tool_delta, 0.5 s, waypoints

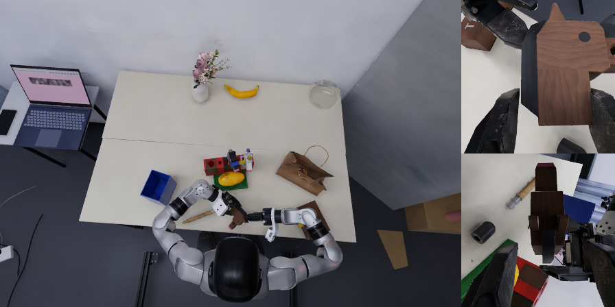R 82 993 113, -90 43 4, -43 -89 -18, 49. L 31 1008 139, 77 50 -39, -61 43 -66, 43. Camera 1124, 1 93 35, 100 -1 0

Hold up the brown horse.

R502498535501501500501 L500500500500500500457
